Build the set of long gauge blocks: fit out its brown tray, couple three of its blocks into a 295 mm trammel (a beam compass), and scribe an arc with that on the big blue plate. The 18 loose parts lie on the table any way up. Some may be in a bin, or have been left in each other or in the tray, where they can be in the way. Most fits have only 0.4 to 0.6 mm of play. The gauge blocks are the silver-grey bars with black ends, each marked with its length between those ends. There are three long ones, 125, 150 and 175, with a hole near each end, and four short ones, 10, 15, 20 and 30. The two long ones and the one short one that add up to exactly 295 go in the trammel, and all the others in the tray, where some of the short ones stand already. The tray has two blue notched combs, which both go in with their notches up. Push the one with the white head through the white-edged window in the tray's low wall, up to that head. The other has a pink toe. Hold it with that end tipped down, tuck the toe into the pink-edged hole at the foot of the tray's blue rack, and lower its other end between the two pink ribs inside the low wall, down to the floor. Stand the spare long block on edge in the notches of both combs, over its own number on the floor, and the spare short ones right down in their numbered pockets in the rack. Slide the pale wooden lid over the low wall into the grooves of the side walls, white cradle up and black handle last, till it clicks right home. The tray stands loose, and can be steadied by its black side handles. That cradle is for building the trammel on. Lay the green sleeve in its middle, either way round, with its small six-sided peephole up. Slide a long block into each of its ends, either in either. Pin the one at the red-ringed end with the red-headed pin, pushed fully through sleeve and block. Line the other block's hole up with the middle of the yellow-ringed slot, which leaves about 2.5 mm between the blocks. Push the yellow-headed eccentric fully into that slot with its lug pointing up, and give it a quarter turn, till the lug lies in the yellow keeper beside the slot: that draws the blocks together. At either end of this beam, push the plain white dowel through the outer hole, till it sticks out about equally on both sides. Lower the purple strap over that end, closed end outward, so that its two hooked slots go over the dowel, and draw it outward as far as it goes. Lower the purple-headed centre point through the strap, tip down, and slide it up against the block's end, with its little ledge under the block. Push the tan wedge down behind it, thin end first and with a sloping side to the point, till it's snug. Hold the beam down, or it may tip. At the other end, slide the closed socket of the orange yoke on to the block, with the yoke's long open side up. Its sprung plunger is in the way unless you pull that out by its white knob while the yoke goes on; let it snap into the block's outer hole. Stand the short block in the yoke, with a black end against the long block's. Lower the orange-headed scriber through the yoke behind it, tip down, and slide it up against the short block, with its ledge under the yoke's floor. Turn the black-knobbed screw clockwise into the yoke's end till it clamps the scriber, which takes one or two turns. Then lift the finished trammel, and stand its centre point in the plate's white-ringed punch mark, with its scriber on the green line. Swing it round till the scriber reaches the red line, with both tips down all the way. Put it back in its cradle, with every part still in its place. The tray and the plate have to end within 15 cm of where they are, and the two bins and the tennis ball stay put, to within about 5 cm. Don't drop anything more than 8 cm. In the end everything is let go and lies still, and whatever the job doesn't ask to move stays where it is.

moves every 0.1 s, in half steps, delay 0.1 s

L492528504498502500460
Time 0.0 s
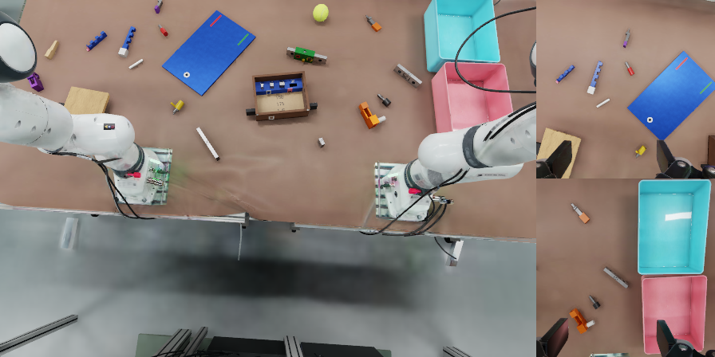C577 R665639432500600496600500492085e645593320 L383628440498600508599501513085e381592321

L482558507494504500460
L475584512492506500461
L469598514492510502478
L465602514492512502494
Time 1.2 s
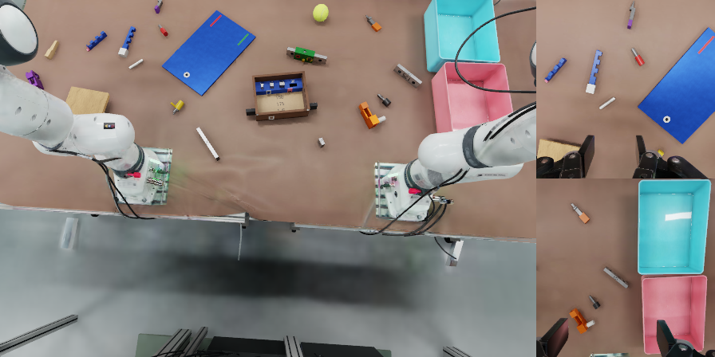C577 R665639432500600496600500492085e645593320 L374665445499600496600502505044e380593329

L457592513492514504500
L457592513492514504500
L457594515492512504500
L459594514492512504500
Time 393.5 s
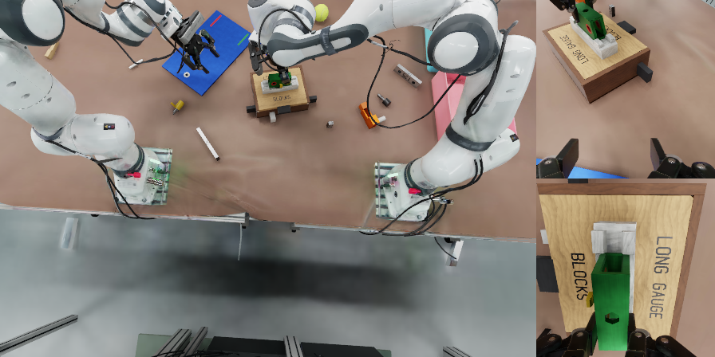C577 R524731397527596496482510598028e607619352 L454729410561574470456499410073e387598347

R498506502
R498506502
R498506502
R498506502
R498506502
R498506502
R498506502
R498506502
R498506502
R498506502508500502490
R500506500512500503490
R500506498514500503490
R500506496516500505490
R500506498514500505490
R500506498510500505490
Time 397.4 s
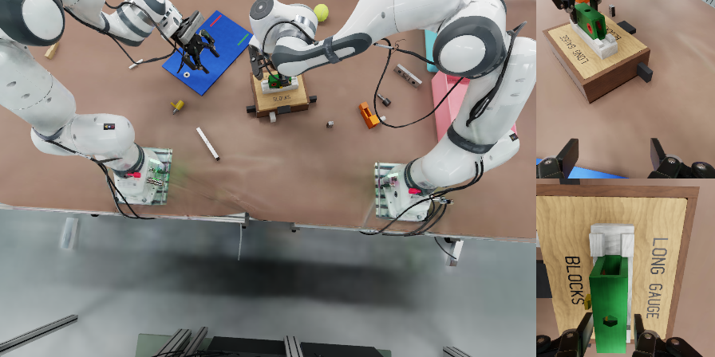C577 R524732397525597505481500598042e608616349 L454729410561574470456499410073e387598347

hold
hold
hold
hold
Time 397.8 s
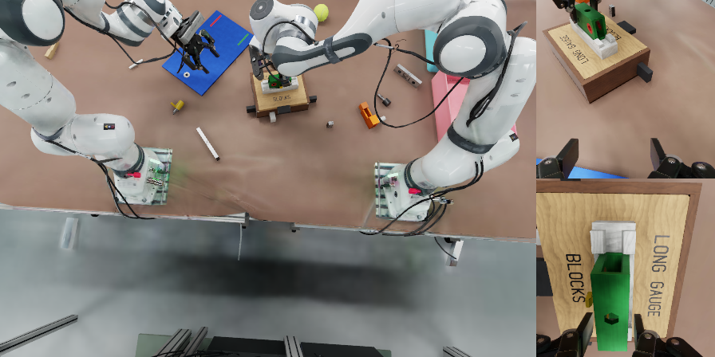C577 R524732397526597504481500598042e608616349 L454729410561574470456499410073e387598347

hold
R496502498
R496502496
R496502496
R496502496498500502460
R496502498498500502460
R498502498498500500460
R498504500498500500472
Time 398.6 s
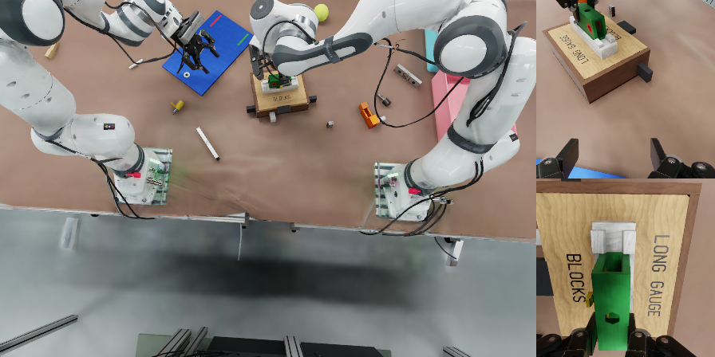C577 R524731397525597504481501598028e608616349 L454729410561574470456499410073e387598347

R498504500498500500472
R498504500498500500472
hold
hold
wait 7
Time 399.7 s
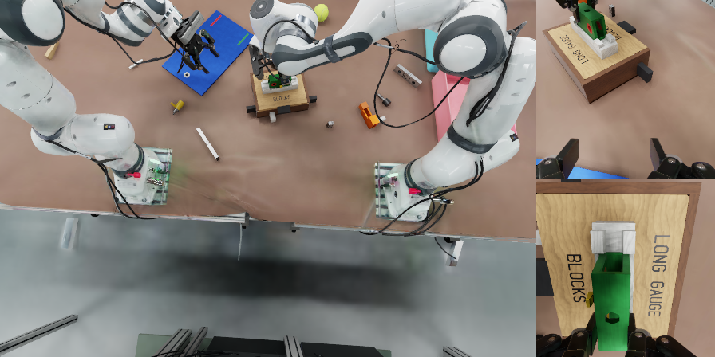C577 R524731397525597504482501598028e608616350 L454729410561574470456499410073e387598347

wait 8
R500502500
hold
R502502500
R504500500
R506500500
R508500502
R510498501
R510498501
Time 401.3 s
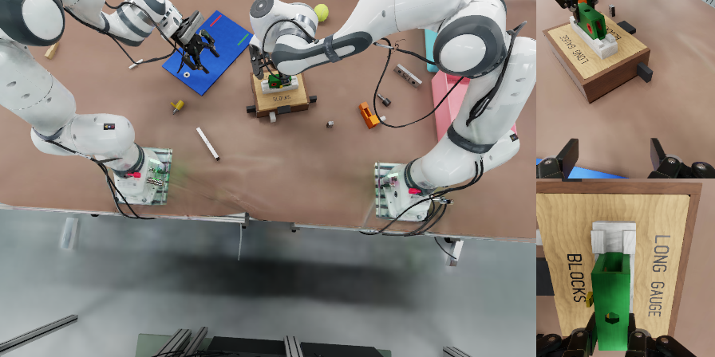C577 R524731397525597503482502598028e608616350 L454729410561574470456499410073e387598347

R510498501
R510498501
R510500501502502498490
R510500501
R508500502502502494490
R508502502502502494490
R508502500504502492490
R506502500503500490490
R504502500503500488490
R502502500503500488490
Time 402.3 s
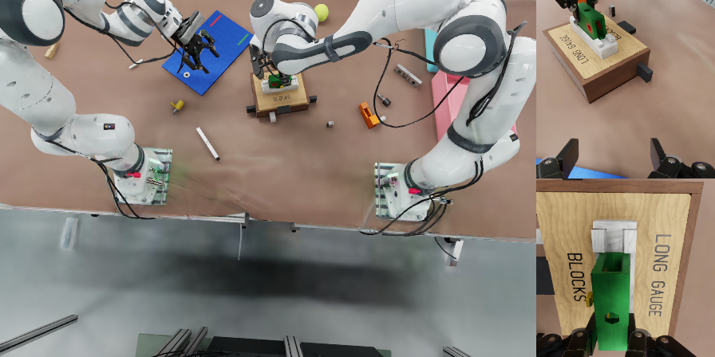C577 R524731397526597503481502598028e608616350 L454729410561574470456499410073e387598347

R502504500505500486490
R500504500505500486490
R500504500505500488490
R500504500505500490490
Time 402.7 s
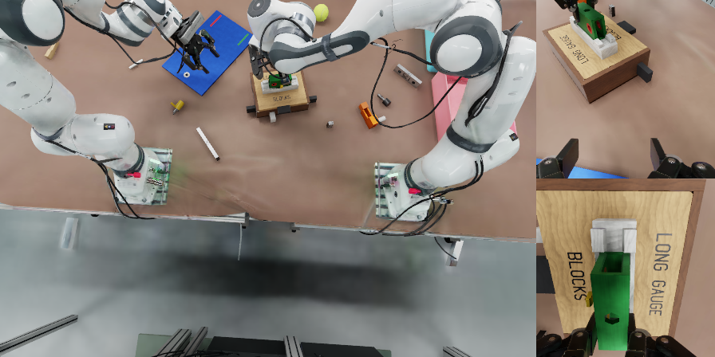C577 R525731397528596502482504598028e607617350 L454729410561574470456499410073e387598347

R500504500506500492490
R500504500508500492490
R500504500506500494490
R500504500506500496490
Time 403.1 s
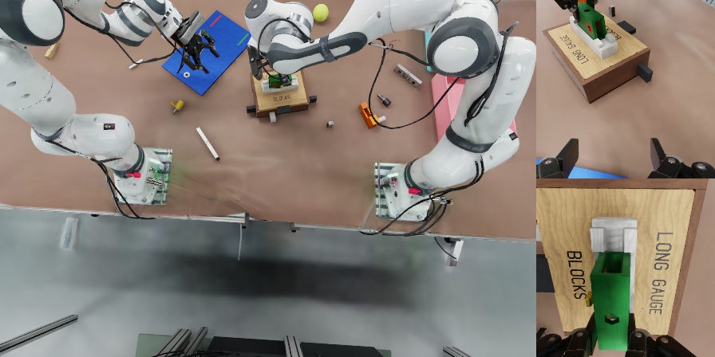C577 R525731397531595503482503598028e606618350 L454729410561574470456499410073e387598347

hold
hold
hold
hold
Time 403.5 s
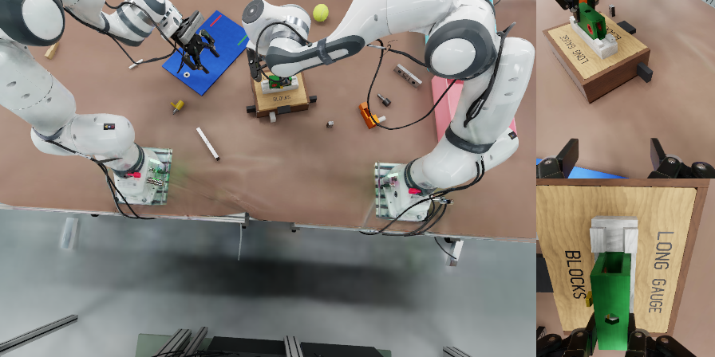C577 R525732397533594505481501598028e605618350 L454729410561574470456499410073e387598347

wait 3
R498502500500502502514
R498502500500502502514
R498502500500502502514
R496500502500502502508
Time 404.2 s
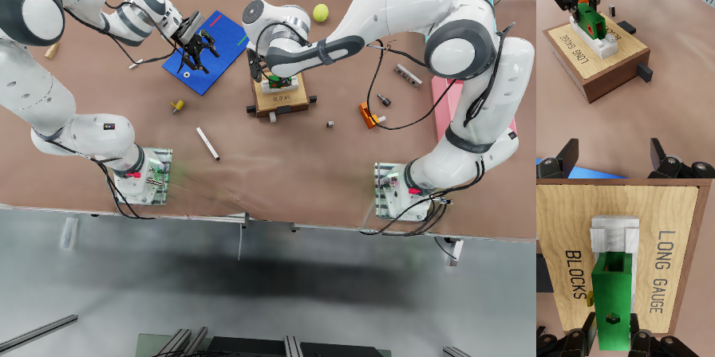C577 R525733396533594504482502598038e604619350 L454729410561574470456499410073e387598347

R494490506
R493480510
R493478510
R494482508
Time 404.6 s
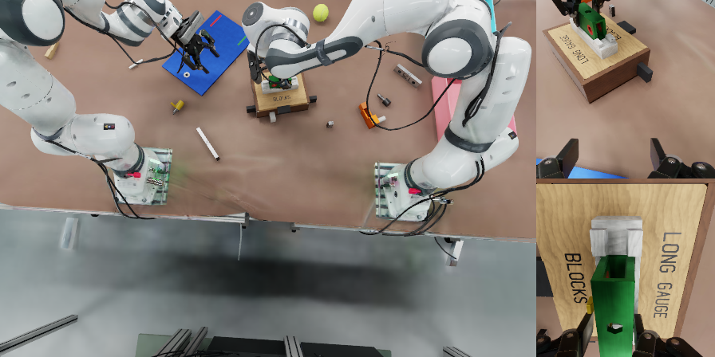C577 R525734396533594503483503598042e604620351 L454729410561574470456499410073e387598347

R498486502
R502492500
R502498498
R504502496
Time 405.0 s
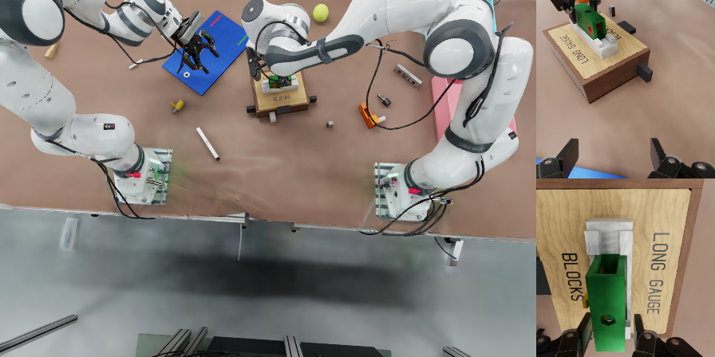C577 R524732398532595505483501599042e604619350 L454729410561574470456499410073e387598347

R504504494
R504504494
R504504496
R504502496
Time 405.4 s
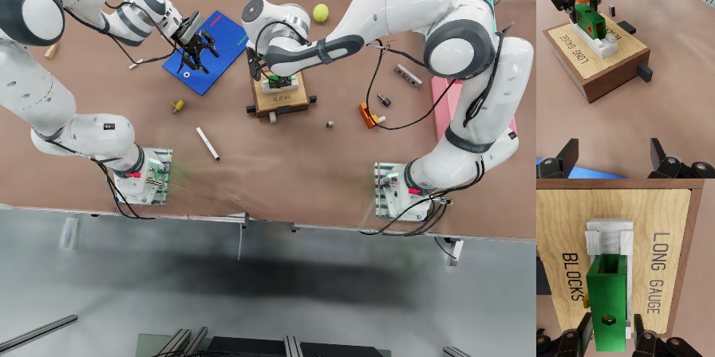C577 R524732397532595505483501598042e604619350 L454729410561574470456499410073e387598347

hold
hold
hold
hold
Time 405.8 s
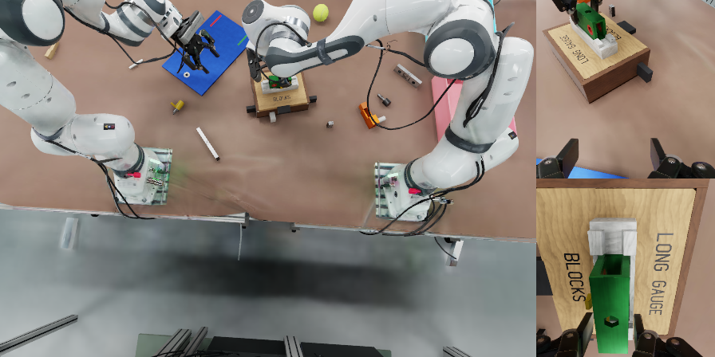C577 R524732397532595505482501598042e604619350 L454729410561574470456499410073e387598347

hold
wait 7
R490476497
R482454497
R476426495
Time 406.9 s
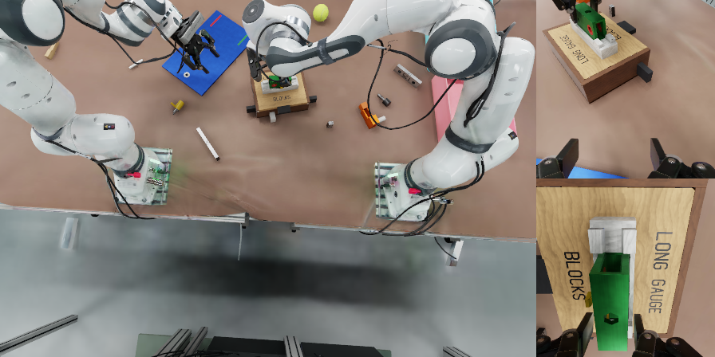C577 R524731397532595505482501598042e605618349 L454729410561574470456499410073e387598347

R474404496
R508424502500508500500
R545454507500514502500
R569484510500516504500
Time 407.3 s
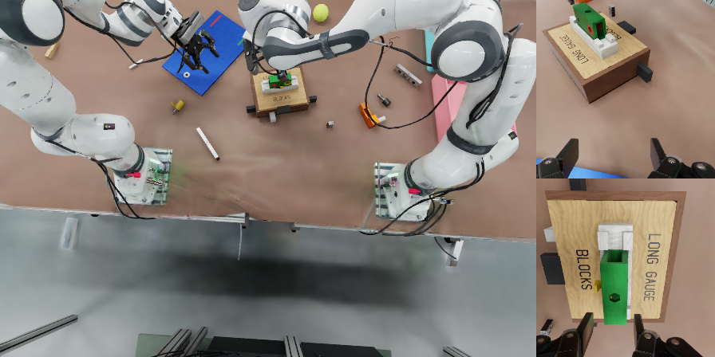C577 R522720397530595506483500598042e606615347 L454729410561574470456499410073e387598347

R591506513502518504500
R599516510502520506500
R603518506504520506500
R578510501504518506500
